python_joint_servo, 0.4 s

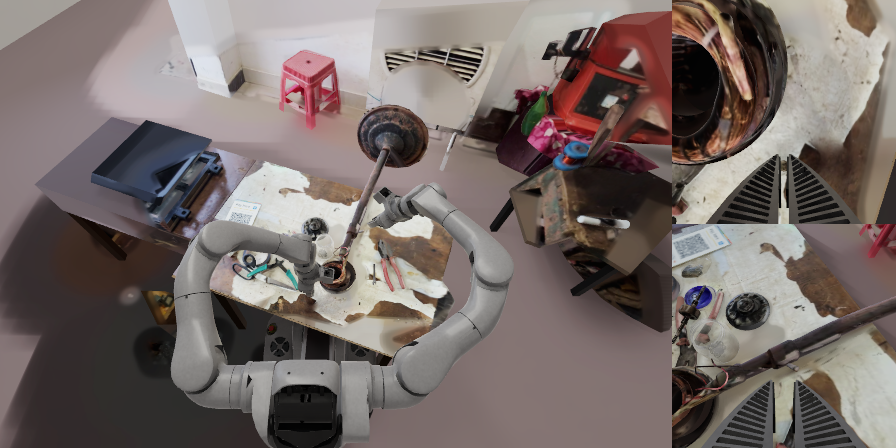R joints 24 -55 -114 -89 81 -51 22, 637 -207 200, 33 33 -88, 71 -71 0, 20. L joints -21 14 130 -102 -76 48 -18, 417 29 15, 0 -4 -100, -100 8 0, 7. Camera -118 -42 1335, 55 -2 -84, 0 -100 2
right.servo_j([0.419, -0.969, -1.985, -1.561, 1.408, -0.898, 0.389])
right.gripper.move(0.020)
left.servo_j([-0.358, 0.248, 2.263, -1.785, -1.325, 0.840, -0.311])
left.gripper.move(0.007)

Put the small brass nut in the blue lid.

right.gripper.move(0.022)
left.servo_j([-0.360, 0.249, 2.265, -1.781, -1.320, 0.835, -0.327])
left.gripper.move(0.000)
